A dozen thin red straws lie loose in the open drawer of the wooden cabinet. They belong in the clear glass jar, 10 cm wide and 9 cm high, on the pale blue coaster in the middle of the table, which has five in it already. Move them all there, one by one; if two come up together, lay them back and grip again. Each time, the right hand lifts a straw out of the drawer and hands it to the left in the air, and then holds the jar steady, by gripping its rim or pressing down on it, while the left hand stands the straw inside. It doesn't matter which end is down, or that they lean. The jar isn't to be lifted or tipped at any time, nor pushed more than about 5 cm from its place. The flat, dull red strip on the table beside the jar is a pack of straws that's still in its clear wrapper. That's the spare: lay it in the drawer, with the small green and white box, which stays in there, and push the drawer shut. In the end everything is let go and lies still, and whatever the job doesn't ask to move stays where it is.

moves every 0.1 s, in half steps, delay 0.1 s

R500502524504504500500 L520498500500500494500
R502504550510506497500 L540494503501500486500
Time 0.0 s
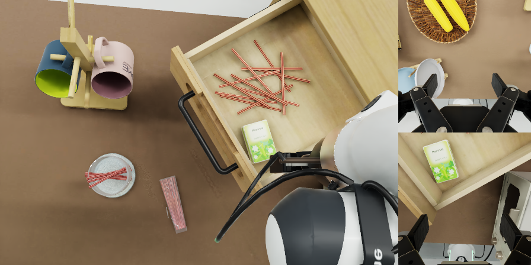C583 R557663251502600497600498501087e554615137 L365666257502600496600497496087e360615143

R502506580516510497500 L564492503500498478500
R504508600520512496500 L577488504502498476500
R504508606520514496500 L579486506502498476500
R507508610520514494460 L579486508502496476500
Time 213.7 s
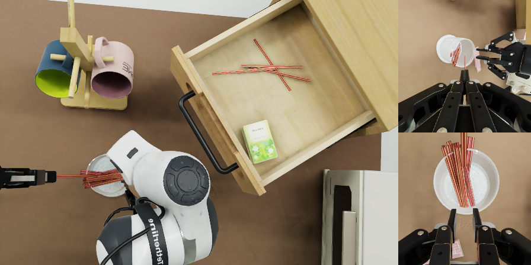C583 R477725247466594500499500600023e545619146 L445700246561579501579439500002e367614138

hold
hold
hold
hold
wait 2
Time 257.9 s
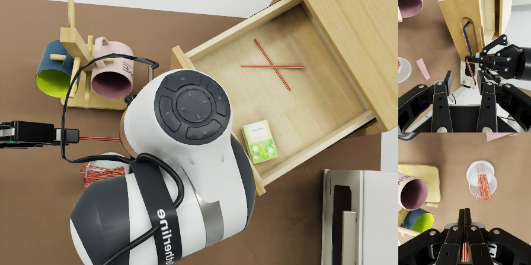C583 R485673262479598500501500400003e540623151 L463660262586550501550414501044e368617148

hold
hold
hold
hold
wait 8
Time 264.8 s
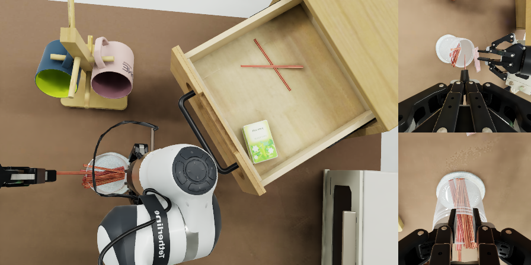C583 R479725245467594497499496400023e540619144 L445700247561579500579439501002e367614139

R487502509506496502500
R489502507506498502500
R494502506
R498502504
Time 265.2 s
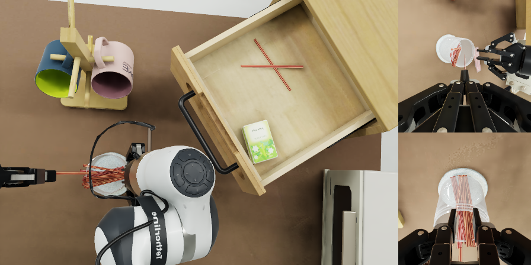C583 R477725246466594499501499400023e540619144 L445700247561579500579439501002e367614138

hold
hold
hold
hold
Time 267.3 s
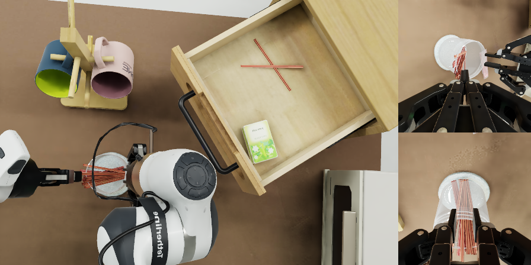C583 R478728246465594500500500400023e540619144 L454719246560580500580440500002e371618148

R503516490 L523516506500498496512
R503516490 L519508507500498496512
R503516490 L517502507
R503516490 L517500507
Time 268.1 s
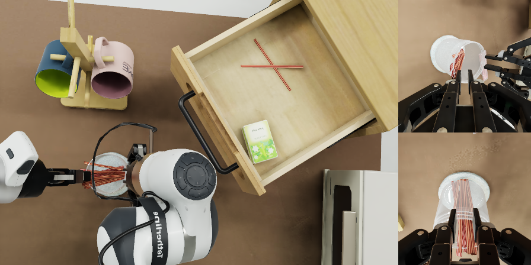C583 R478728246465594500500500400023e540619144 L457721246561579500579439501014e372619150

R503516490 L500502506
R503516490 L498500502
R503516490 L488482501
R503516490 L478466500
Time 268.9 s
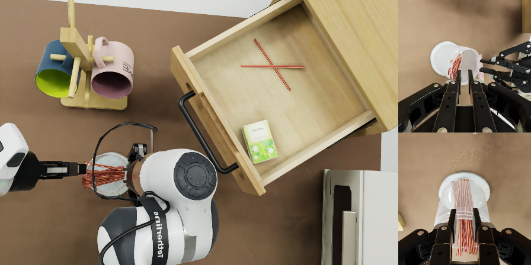C583 R478727247465594501500501400023e541619144 L455715250563578502578437501014e371618149

R549358508502494480500 L476380496495502492505
R561344511504496474500 L486382499495502492505
R569344515504496472500 L494386500493500493510
R574350516502498470500 L498388504491500493505
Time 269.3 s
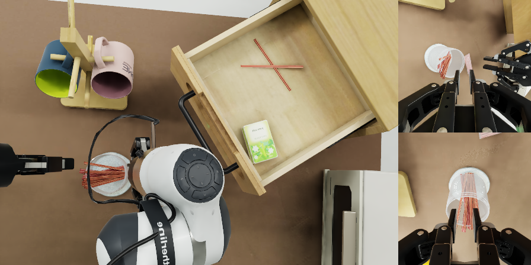C583 R483709249471596503505504400023e542616139 L452697253567574503574433498019e369616144

R576356520502498470500 L498390506491500493510
R576358524501498468500 L499390508491498493505
R580362528501498468506 L497390508491498493510
R583362532501500468506 L499390508491498493505
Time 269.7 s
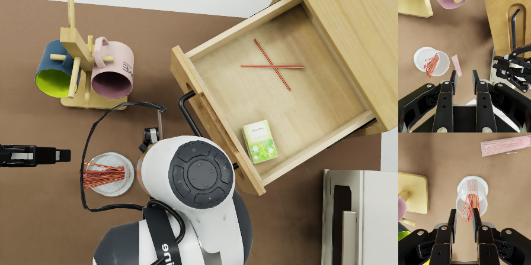C583 R493685252485599506510507401023e544615136 L454679257571570503570429497029e368616143

R598374540501500468506 L499390508489498493510
R608386550501500468500 L499392510489498493506
R609418556502500472500 L499404510490500495510
R607444556500498474500 L499418510490500495506
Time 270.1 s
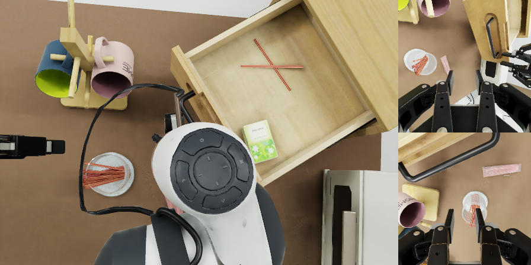C583 R504668256496600509513509401029e544615138 L455664259574567503568426497039e367616144

R602462552498498476500 L499430510490500497505
R575476538498500480500 L496456506490500499500
R575482536498500480500 L494464504490500499500
R583486536498498480500 L494468504490498499500
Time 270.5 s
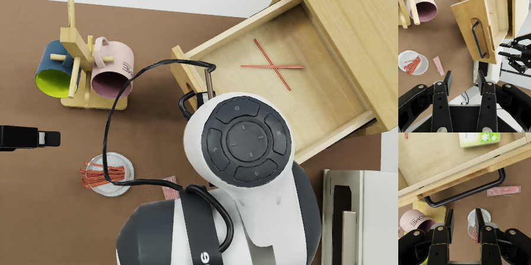C583 R517663264504599511515510402029e545618144 L456653261576565503565424497044e367616146

R597486538498498478500 L494466502490498499500
R581486530499500482500 L492472499490498501500
R583488530498500480500 L492482497490500501500
R587490531498498478500 L489492493490500501500
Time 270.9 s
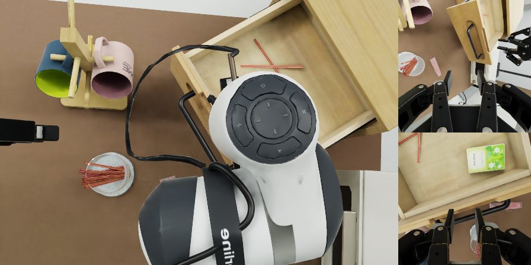C583 R527662269510599512517510402029e545620147 L457649262577564503564423497044e368617147

R597490534498498476500 L487498493488500503500
R578490526499500482500 L487500491488498503500
R582492528499500482500 L487500491490498503500
R587490531498500480500 L489500493492498503500
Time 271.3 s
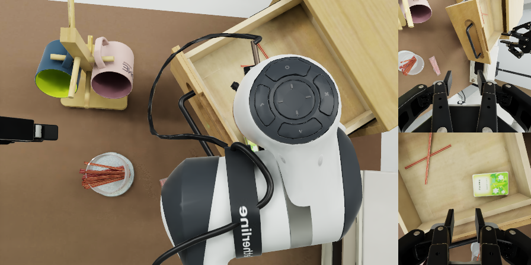C583 R537662274516598513520510402029e546622151 L456648262577564502564423498044e367617148

R597490536500498476500 L494500494
R579490530498500480500 L498502496
R577498534498500480500
R580504542500500480500 L502504498
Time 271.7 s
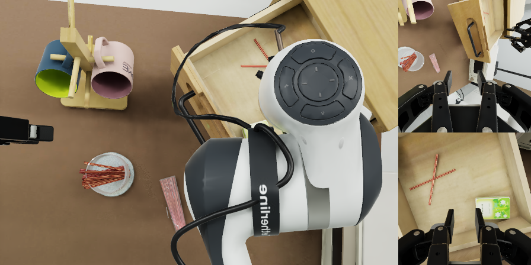C583 R548663278522597514522509403029e547624154 L455648262577564500564423501044e367617148

R588508549500498478500
R571504540501500482500
R562516549502498480500
R557526556504498478500
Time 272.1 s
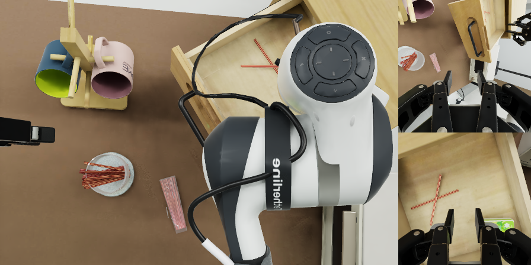C583 R559666284528595514524507403029e548628160 L456648261576565500565424501044e367617148

R557538564504498476500
R546528550502498480500
R536536551502498480500
R528542552504498478500
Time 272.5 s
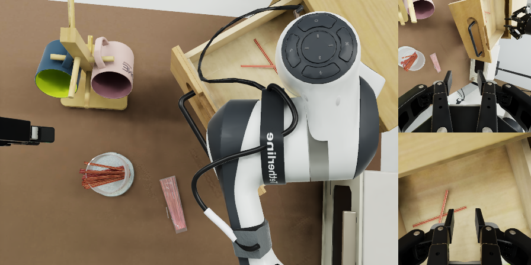C583 R564674291534593515526506404029e548632165 L455648261576565500565424501044e367617148

R523552556504498476500
R520538545504500480500
R515538539502500480500
R515530533505502482500
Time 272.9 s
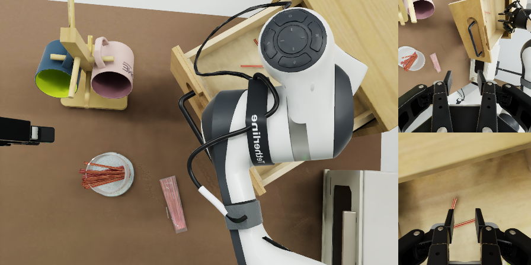C583 R565682297539591516529505404029e548636168 L455648261576565500565424501044e367617148

R514526529505502482500
R514522527505504484500
R514516521505504486500
R513512517505506486500
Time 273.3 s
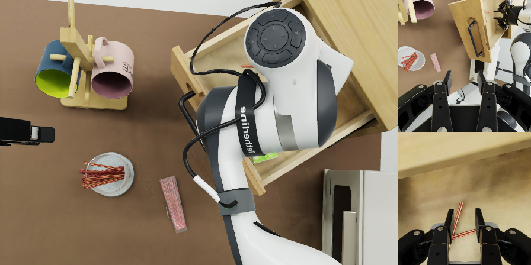C583 R565689300541590516530503405029e547639171 L455648261576565500565424501044e367617148

R513506513505506488500
R513502511505506488500
R511502509505504490500
R513502507505504490500
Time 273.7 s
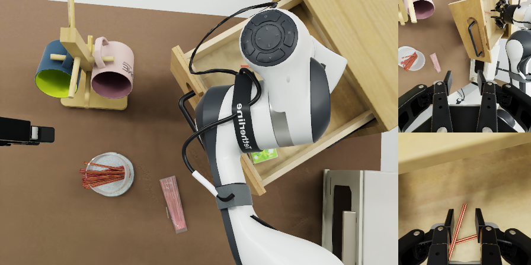C583 R566693302542589517530503405029e547641172 L455648261576565500565424501044e367617148

R512504505505506490500
R512502503505506488500
R512496501503506488500
R512492499503504490500
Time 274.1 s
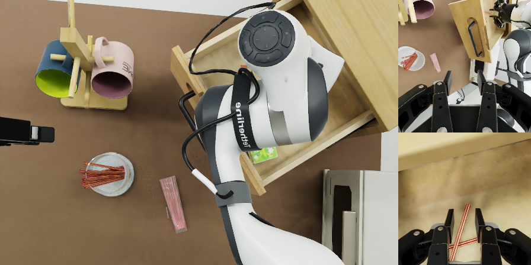C583 R565695303542589517530504405029e547642173 L455648261576565500565424501044e367617148

R512488499503504490500
R512486499503504490500
R514486499503504490500
R510490499503504492500
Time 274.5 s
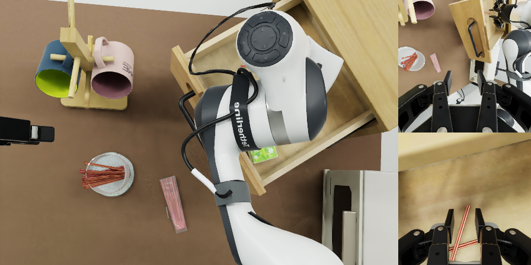C583 R566695303544588517530504405029e546642173 L455648262576565501565424501044e367617148

R506492498502504494500
R502496498
hold
hold
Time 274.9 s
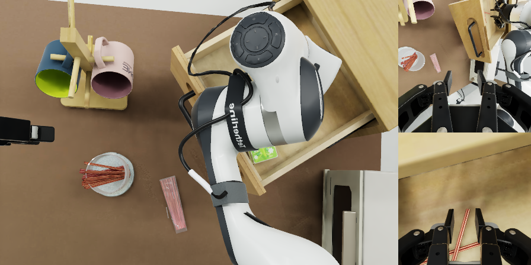C583 R567694303547587518528504404029e546642173 L455648262576565501565424501044e367617148

R502500496
R502500496
hold
hold
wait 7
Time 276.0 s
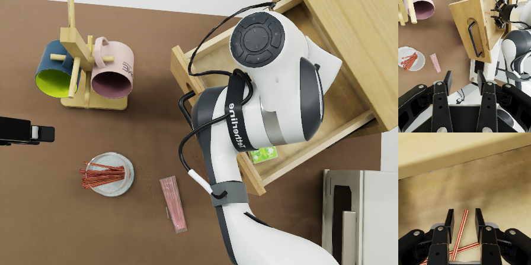C583 R567694303547587517528504404029e546642173 L455648262576565501565424501044e367617148

hold
R498506500
R498512500
R498520500
R498524500
R498524502
R496524506
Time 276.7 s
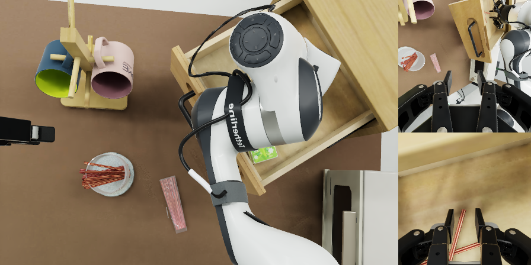C583 R567696302547587515528502404029e546642173 L456648262576565501565424501044e367617148

R497516508506498502471
R495510512506498502471
R497506510506498502471
R497506510506498502488
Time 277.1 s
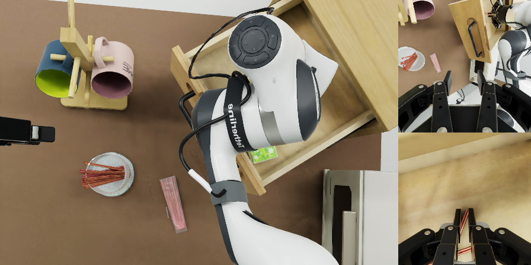C583 R568698302548587515527502404003e546642173 L456648262576565501565424501044e367617148

R497504510506498502500
R497504508
R496504506
R498504502
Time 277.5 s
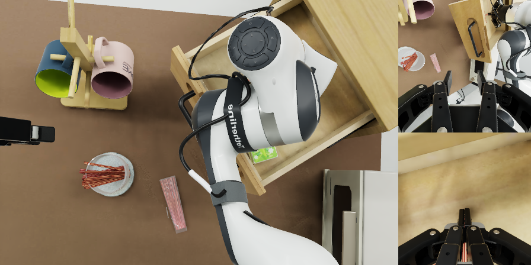C583 R567698303547587517528504404003e546641172 L456648262576565501565424501044e367617148

R500504500
R500504500
R500504500
R500474498
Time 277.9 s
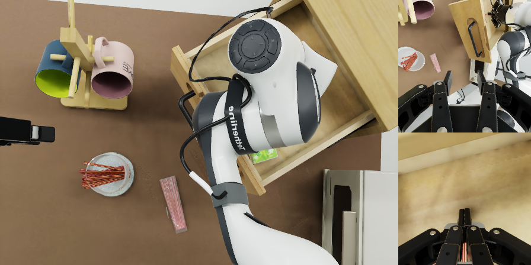C583 R567698303547586518528505404003e546641172 L456648262576565501565424501044e367617148

R500444496
R500438494
R499416486
R498402478
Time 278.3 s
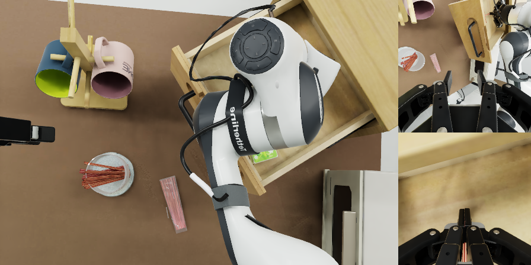C583 R567694303547586519528506404003e546640171 L456648262576565501565424501044e367617148

R496400474494498500497
R485398467494498500497
R475400462494496500497
R468400456494496500497
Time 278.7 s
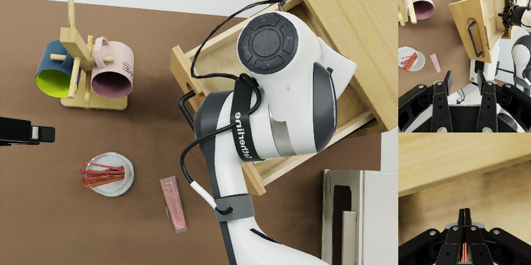C583 R567681300547586519527507404003e546637169 L456648262576565501565424501044e367617148

R473426464494496500497
R457440461492498505497
R443454458493500511497
R424456454491502515497
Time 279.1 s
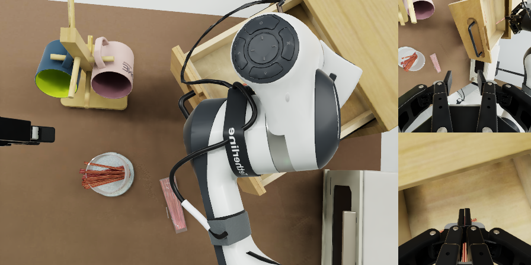C583 R563671295547586519527507404003e544634165 L456648261576565501565424501044e367617148

R437464463493502513497
R429470462493504517497
R421478460494506523497
R410482457494508527497
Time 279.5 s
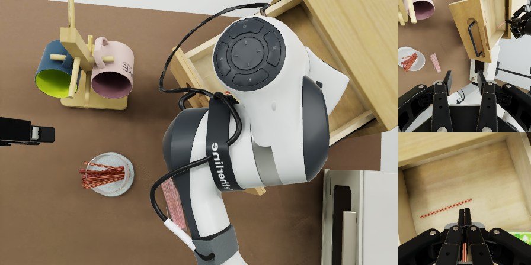C583 R553668290542589517527506404003e543632163 L456648261576565501565424501044e367617148

R429482464494508523497
R425482462494508523497
R419484460492508525497
R408486457492508527497
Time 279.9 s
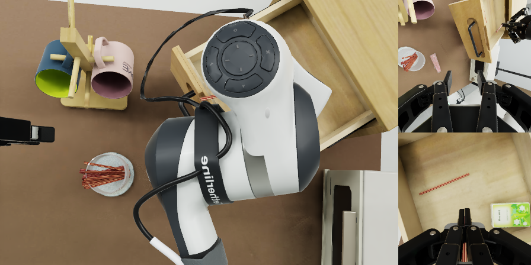C583 R543668286533593515522508403003e542631162 L455648262576565501565424501044e367617148

R427486464494506523497
R425484464494506523497
R420486458492508525497
R410488453490508527497
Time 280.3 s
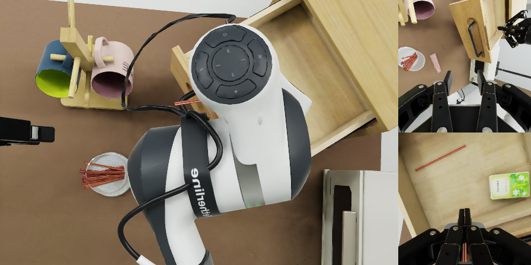C583 R531668282523597513518509402003e541630161 L455648262576565501565424501044e367617148

R429488460492506521497
R426490458492506521497
R420494454490506523497
R410496447488508527497
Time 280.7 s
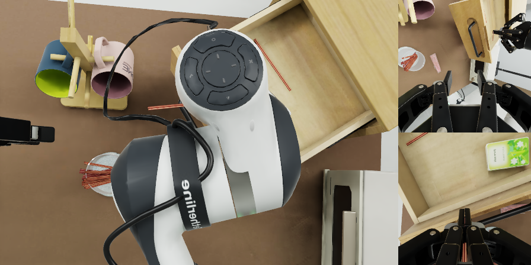C583 R520668278513599511514509401003e540629160 L455648262576565501565424501044e367617148

R430494455490506521497
R430496455490506521497
R424498454490506523497
R414502451490508527497
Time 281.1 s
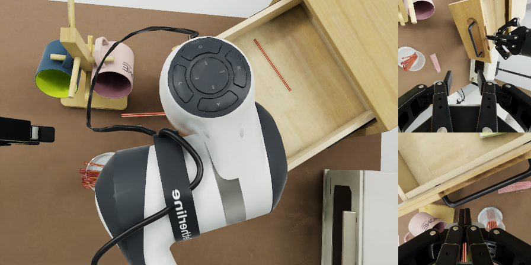C583 R509669273503600507509506401003e540628158 L455648262576565501565424501044e367617148

R431498461494506521497
R429500464494506523497 L508508501
R429502466494506523497 L516514501
R427502468494506525497 L522520502
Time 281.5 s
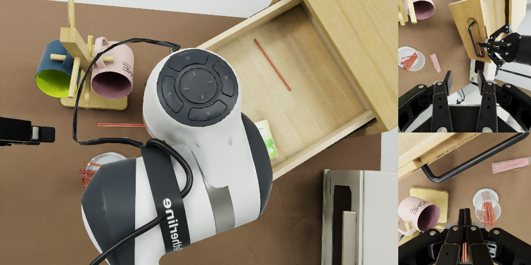C583 R497671267492600502504502400003e539626155 L456649261576565501565424501044e367617148

R444500474495504518497 L520518502
R450498478497502516497 L524520504
R456496479497502516497 L527522506
R458494481497502514497 L527522506
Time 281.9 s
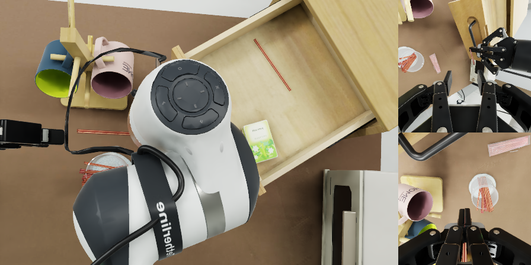C583 R490673264486599500502501400003e539624153 L458651261576565501565424501044e368617148

R465492485497502514497 L527522508
R473488490499502510497 L521516508
R481484493501500508497 L521514508
R486482497501500508497 L521514508
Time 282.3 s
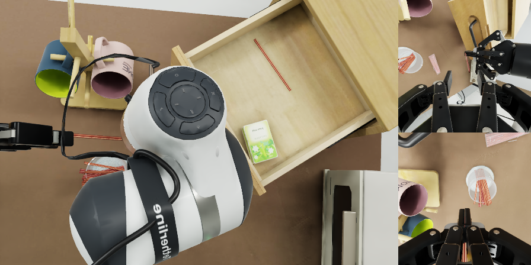C583 R487675262482598499501499400003e539624152 L461654261576565501565424501044e369617148

R488482497501500508497 L523516510
R488482499501500508497 L523516510
R490482499500500506497 L523516510
R494484500 L517512509
